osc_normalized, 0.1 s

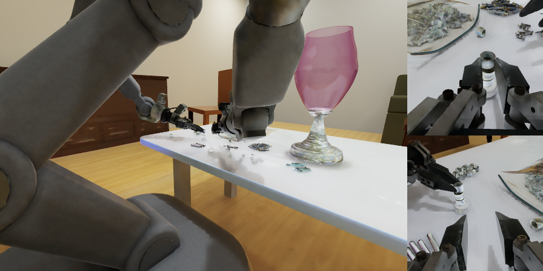R 267 42 58, 47 81 -34, 87 -50 0, 30. L 283 141 45, 47 -82 -32, -87 -50 0, 14. Camera -287 -452 217, 68 70 -23, 72 -70 0

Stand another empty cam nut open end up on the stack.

[0.000, 0.000, 0.000, 0.000, 0.000, 0.000, 0.35, 0.000, 0.001, 0.002, 0.000, 0.000, 0.000, 0.79]
